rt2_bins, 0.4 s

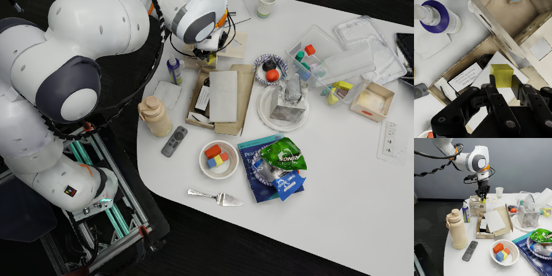R 604 162 202, 3 2 -100, 100 6 3, 29. Camera 280 -306 1076, 15 23 -96, 84 -55 0

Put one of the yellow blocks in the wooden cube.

0 142 161 128 128 128 131 255
